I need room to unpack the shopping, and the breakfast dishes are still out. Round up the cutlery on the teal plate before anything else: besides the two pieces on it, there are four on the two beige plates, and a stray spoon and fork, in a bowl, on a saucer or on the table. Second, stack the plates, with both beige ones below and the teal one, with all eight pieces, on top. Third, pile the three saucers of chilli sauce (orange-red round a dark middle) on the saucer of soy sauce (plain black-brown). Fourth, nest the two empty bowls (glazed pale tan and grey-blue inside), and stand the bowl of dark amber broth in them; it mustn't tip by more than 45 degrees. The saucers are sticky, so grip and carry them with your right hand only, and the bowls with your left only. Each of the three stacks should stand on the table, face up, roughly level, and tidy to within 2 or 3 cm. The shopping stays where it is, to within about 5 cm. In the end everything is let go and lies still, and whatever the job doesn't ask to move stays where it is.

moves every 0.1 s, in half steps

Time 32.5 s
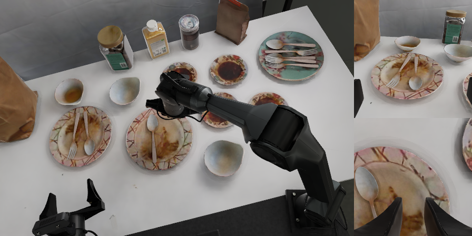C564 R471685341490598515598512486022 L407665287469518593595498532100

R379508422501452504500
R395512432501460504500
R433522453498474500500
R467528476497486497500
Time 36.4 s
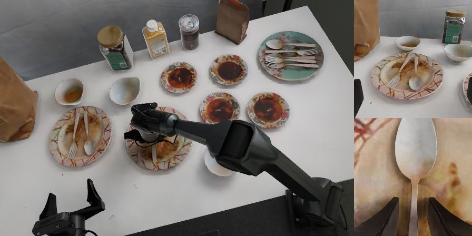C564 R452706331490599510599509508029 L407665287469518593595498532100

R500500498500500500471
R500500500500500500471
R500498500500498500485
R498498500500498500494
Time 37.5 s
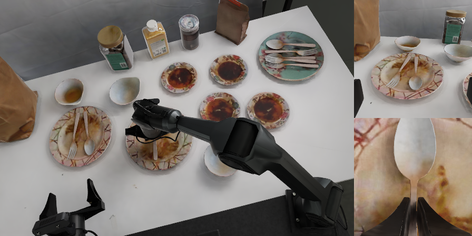C564 R456701334490599510599510505007 L407665287469518593595498532100

R618442575499538498494
R643460590495550495494
R654472596496556493494
R658478597497560493494
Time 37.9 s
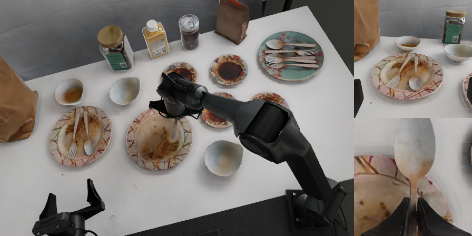C564 R478695349495599510597507477007 L407665287469518593595498532100

R658480595497562495494
R658482595499564498494
R659484593500564498494
R659486593502566499494
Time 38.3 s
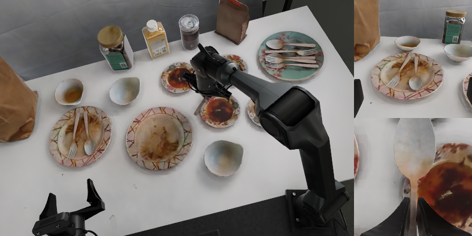C564 R503694366500600510582506444007 L407665287469518593595498532100

R659488593504568501494
R659490593506568501494
R656490595508566502494
R653494598512564503494
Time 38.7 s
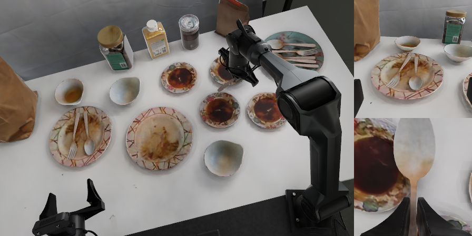C564 R527693380502599512559508419007 L407665287469518593595498532100

R653500598512562503494
R653504598514560503494
R655506599516558504494
R650510597516552502494
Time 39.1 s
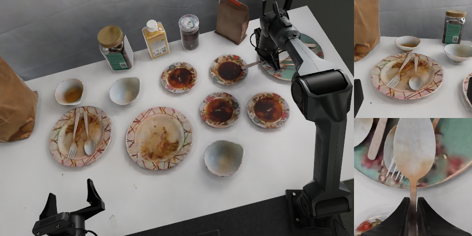C564 R556695399506598518523516404007 L407665287469518593595498532100

R646516594516548502494
R618530575512538501494
R592544555506528499494
R550544530502516499494
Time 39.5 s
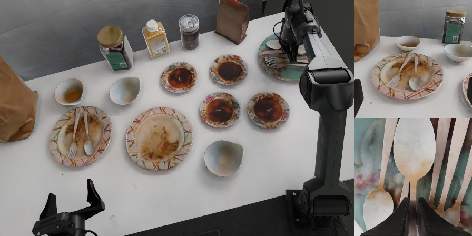C564 R576701411509597522501522403007 L407665287469518593595498532100

R521540513500506498494
R505520505
R500504508
hold
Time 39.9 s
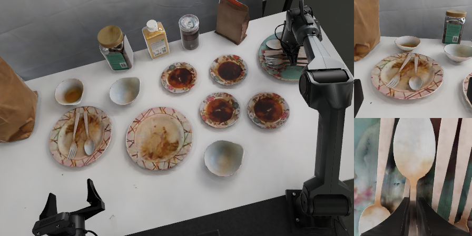C564 R577705412510597522500522403007 L407665287469518593595498532100

hold
hold
hold
R500500502500500498517 L497502503492500498460
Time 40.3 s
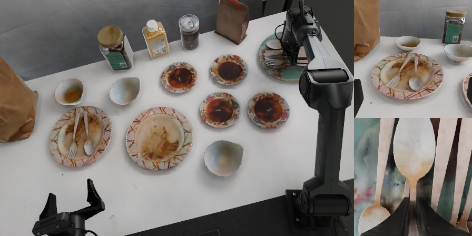C564 R577705412510597522500522403009 L407665287469518593595498532093

R500498502500500500517 L496504509484498496460
R498484500500500500512 L488508524465498492460
R497468497 L481510539447496489465
R494434480502500500500 L465520568425498486477
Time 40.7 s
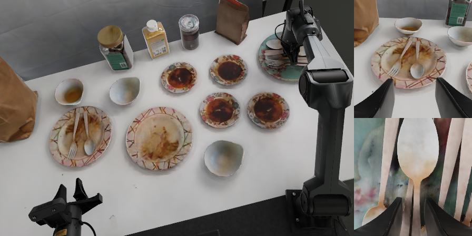C564 R577704412511597523500523403022 L405667292470540587595501533035

R492404463504500501500 L452530589409498485492
R490400430502498500500 L438538613403506485500
R490412403496498501500 L433544624403512485500
R493444410494498501500 L433548628413520484500
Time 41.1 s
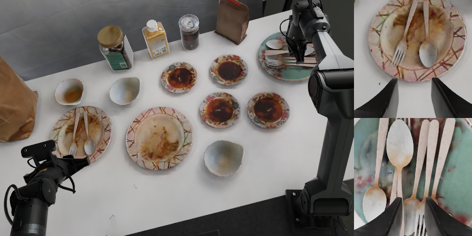C564 R577690402511597522500522403022 L395673312477581554596510526031

R494466431 L433550628422524481500
R495482462 L435552624437526481500
R496488483 L438552623449528482500
R495490495 L449552601463524483500
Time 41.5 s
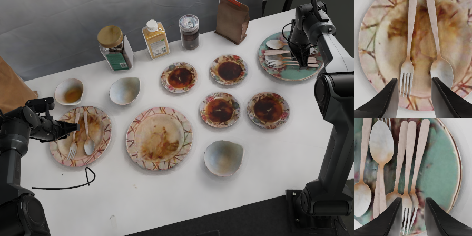C564 R576688395510597521501521402022 L384683335490597524599508509031

R497490497 L457552584473520485500
R497490497 L476546548480514489500
R499494498 L489538522486508490500
L497522503491504494500
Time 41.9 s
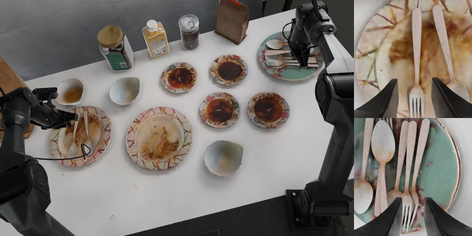C564 R576686395510597522501522402022 L380691344497599514600503500031

L500508498495502495500
hold
L501498496
L501500496
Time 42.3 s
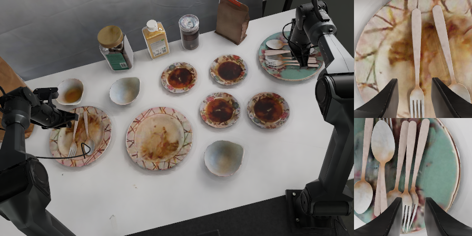C564 R576686395510597522501522402022 L380692344498599514600502500031

L501500496
hold
hold
hold
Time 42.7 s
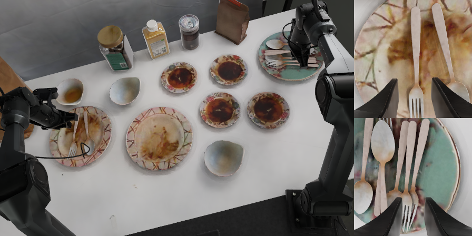C564 R576686395510597522501522402022 L380692343499599513600501500031

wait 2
L500510500
L500520500
L502548499
L505572495
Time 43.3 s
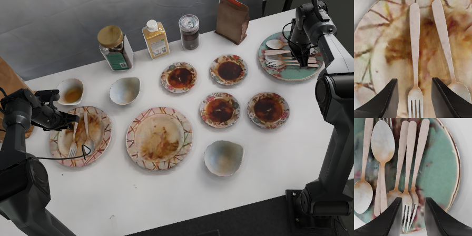C564 R576686395510597522501522402022 L380696343499599512600501500031

L504582501
L505580505
L504562511
L502546509
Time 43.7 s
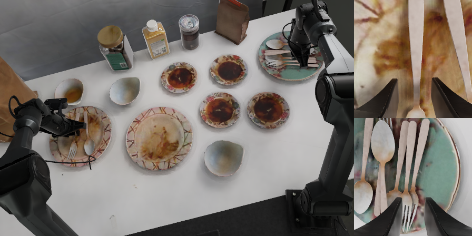C564 R576686395510597522501522402022 L380708342500599511600500501031

L503526507
L503512505
L503506505
L505504503
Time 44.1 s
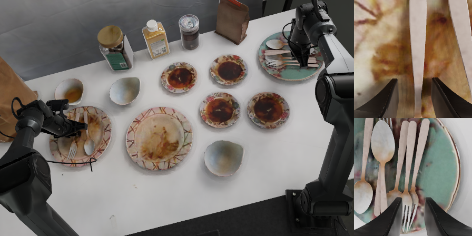C564 R576686395510597522501522402022 L380710343499599512600501501031

L505504503
L505504503
L503502503
L504502501
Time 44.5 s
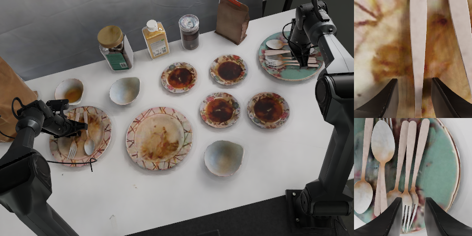C564 R576686395510597522501522402022 L380710343499599512600501501031

L504502501
L504502501
L504502501500502500470
L504502499500502500470
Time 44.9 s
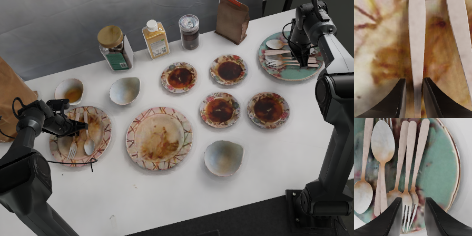C564 R576686395510597522501522402022 L380710344499599513600501500012

L503502497498500500484
L501502496498500500494
L501502496498500500494
L501502496498500500494
L501490496
L501478496
L521456497502504500494
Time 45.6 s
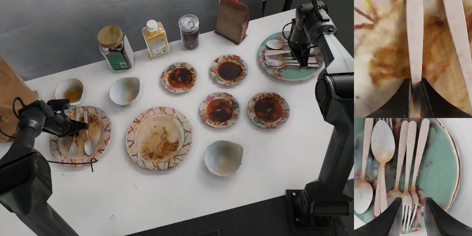C564 R576686395510597522501522402022 L381709343499599513600501499007

L540434497506508501494
L583430497507522504494
L618438495506532501494
L650456492504542501494
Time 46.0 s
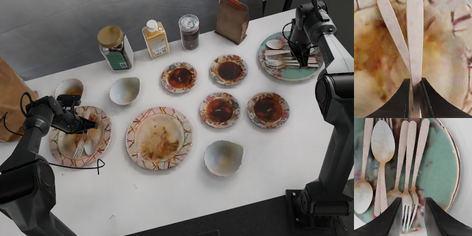C564 R576686395510597522501522402022 L397701342501599514599501486007

L662468491503550503494
L667476490503554503494
L667480490505556503494
L666486494508558502494
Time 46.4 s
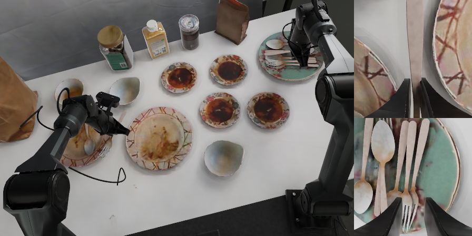C564 R576686395510597522501522402022 L427700339506599512590500457007

L665490498510558502494
L656498500510554502494
L652506501508550500494
L614528505504538501494
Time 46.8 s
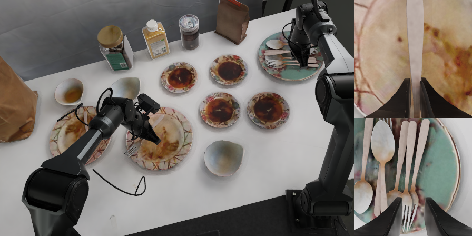C564 R576686395510597522501522402022 L454701336510599510573500431007

L582544509500528502494
L541542516499514504494
L516534518501506502494
L504514519506502501494
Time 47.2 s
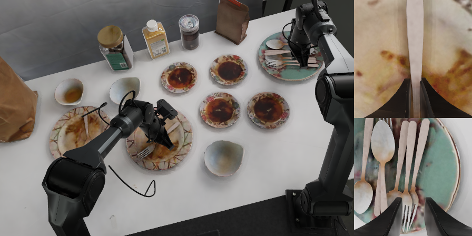C564 R576686395510597522501522402022 L462709334509599505567498425007

L499498520508502500494
L498494518506502499494
L496494516
L497494514
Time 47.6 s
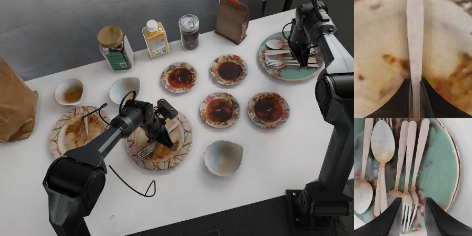C564 R576686395510597522501522402022 L463710335510599507566499425007

L497494514
L497494514
L497496512
L496496509
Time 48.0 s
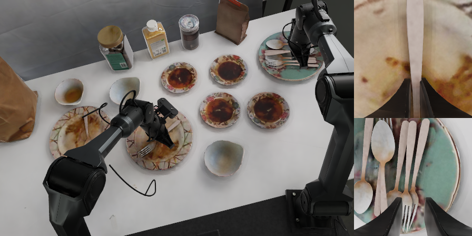C564 R576686395510597522501522402022 L463709336510599508566500424007

L497498505
hold
hold
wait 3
R487500495498498501507 L500498500500498500517
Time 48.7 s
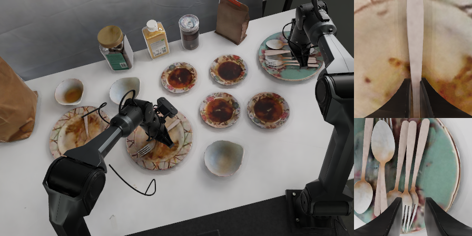C564 R576686395510597522501522402024 L462709337510599509566500425009

R476500488496496501507 L500498500500498500517
R441500470493490503500 L500484498500500500512
R413498452491486504500 L499470498
R380496434488480505500 L477444484502496499500
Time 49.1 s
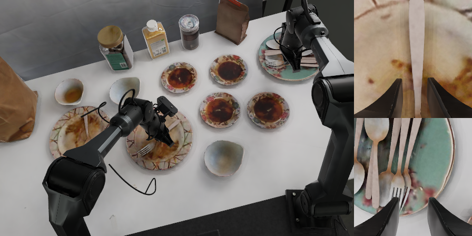C564 R566686391508598520508519402029 L462707338510599510566501425023

R358496423488476507500 L456418471506492499500
R347496416487474509500 L414412445506480499500
R343496415487474511500 L384420425506472499500
R344496413487474511500 L363434412506464499500
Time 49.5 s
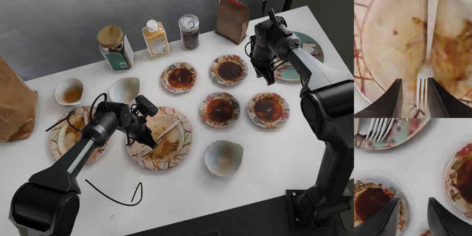C564 R540685379501599516522515404029 L448693331510598517574504432023

R344498412487474509500 L357442408508458500500
R344498412487474509500 L356446406512452501500
R346500412487474509500 L357450408516448502500
R349498411489474512500 L357452408519442505500
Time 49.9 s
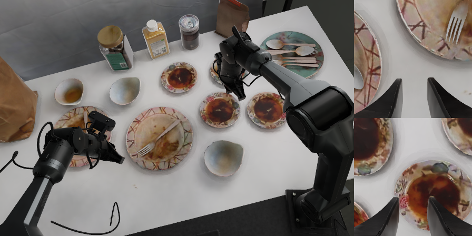C564 R514685365493599510537512408029 L423683316503597526589509455023

R346496414491474512500 L356454412523438506500
R345498418491474512500 L354454414525432508500
R343502417491474510500 L356456414524428510500
R345510416491476510500 L373462422520434511500
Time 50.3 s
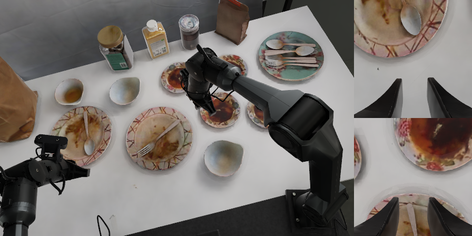C564 R488683351485599507551514415029 L397675303485592537598518494023

R345512416491476510500 L389466430516442510500
R363518426494478509500 L422478448511458507500
R382522435494480507500 L447486465507472504500
R422530457493488503500 L477494482504486501500
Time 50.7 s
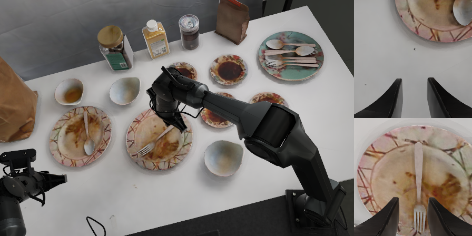C564 R465685339478598503561516422029 L383671294473589536596522518023

R457536475492494498500 L494498492502494500500
R484528490493498496500
R497518497
R499510498
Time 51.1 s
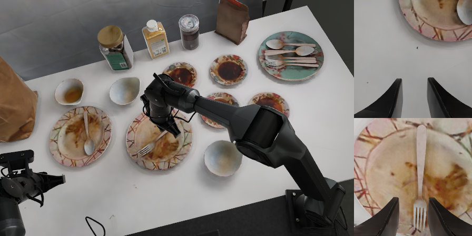C564 R461689337479598500563514423029 L382671294472589536596522519023

R500506498 L504498501
R500506498
R500506498
R500506498
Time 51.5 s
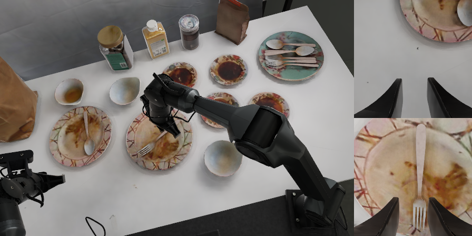C564 R461689337479598500563513423029 L382670294472589537595522521023

hold
hold
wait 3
R500510502
R498518500499500498500
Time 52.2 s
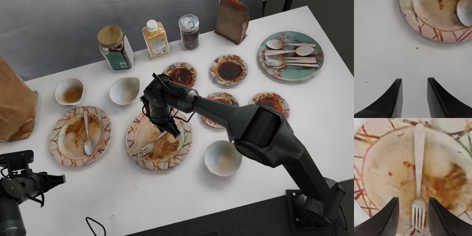C564 R461690337480598499563512423029 L383670294472589537595522521023

R499546498497500495500
R499568494497500493500
R495576495
R491578496
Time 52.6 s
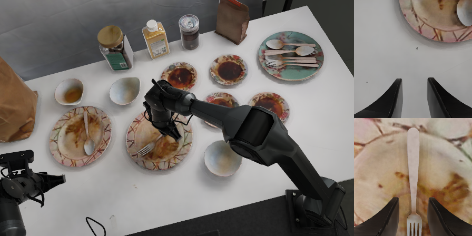C564 R462700336483599497563508422029 L383670294472589537595522521023

R490562498
R491546496
R493526496
R495514497
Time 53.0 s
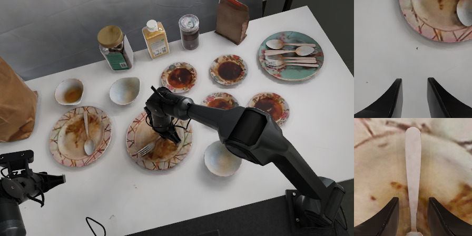C564 R461706336483599497563508422029 L383670294472589537595522521023

R497508497
R499506498
R499506498
R499506498
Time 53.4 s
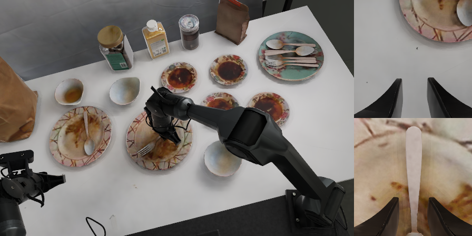C564 R460706336483599497563508422029 L383670294472589537595522521023

R499506496
R501504496
hold
hold
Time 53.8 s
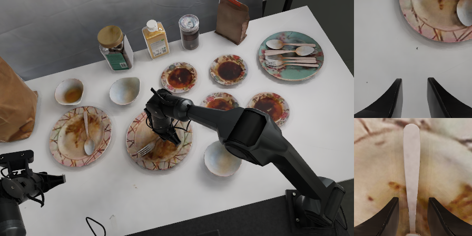C564 R460707336483599497563508423029 L383670294472589537595522521023

hold
hold
R500500500500500500471
R500500500500500500471
R500498500500500500485
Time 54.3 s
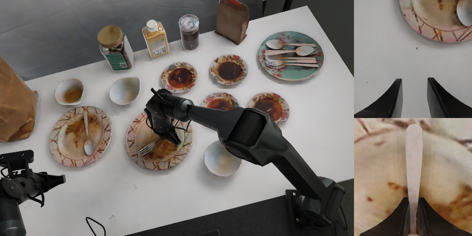C564 R461707336483599497563508423008 L383670294472589537595522521023

R500498500500500500493
R500498500500500500493
R500498500500500500493
R500486502
R500476500
R515452508501502502493
R527430517503504505493
R565426536501512502493
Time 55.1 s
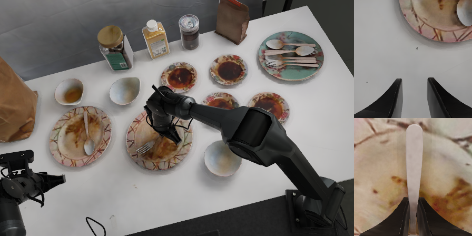C564 R461703336482598498563510423008 L383670294472589537595522521023

R606436556499520498493
R640456568495526495493
R655470574494528492493
R659478575496528493493
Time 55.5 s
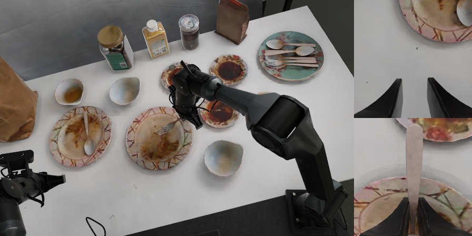C564 R483695348484599499549507413008 L383670294472589537595522521023

R659482575495528495493
R657484574495528497493
R657486574497530497493
R659488573497530497493
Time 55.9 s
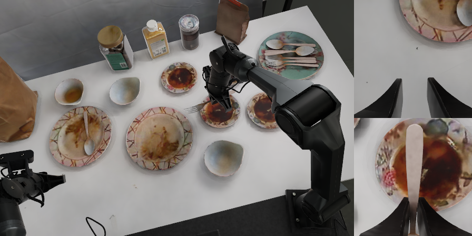C564 R509693361485599500533504406008 L383670294472589537595522521023

R658490570498532500493
R658492569500532500493
R658494569502530500493
R658496570502530500493
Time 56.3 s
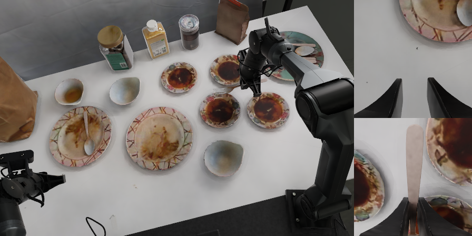C564 R535693373485599503514505401008 L383670294472589537595522521023

R658496572504528501493
R657502576506528501493
R655508574506528499493
R648516570506526499493
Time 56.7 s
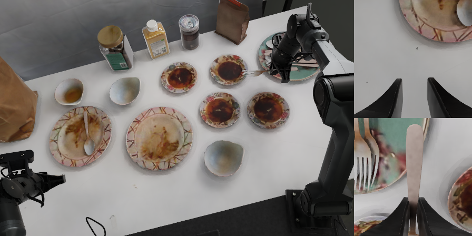C564 R561693386486599509496509400008 L383670294472589537595522521023

R642522567506524499493
R611536551502516500493
R586548537498512500493
R547546519
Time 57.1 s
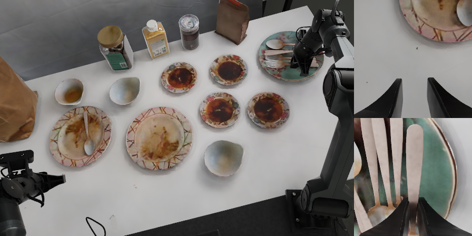C564 R578699393487598512486510402008 L383670294472589537595522521023

R522540509
R509520506
R507506506
R505500505
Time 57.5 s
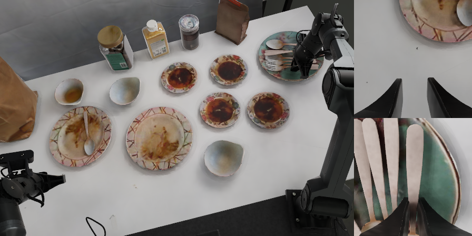C564 R580704394487599510485508401008 L383670294472589537595522521023

R505500505
R505500505
R505500503
R503498503
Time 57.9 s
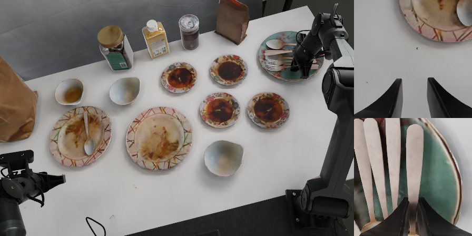C564 R580704394487599510486508401008 L383670294472589537595522521023

R503498503
hold
hold
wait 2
R500500500500500502516 L503504513499502498507
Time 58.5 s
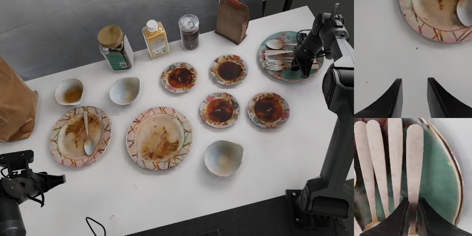C564 R580704394487599510486508401009 L383670294472589537595522520024

R500498500500500502516 L504508526496504493507
R500482498500500500512 L512516560489508485500
R499470496 L518524591484510480500
R496438481504500501500 L526534623479504475500
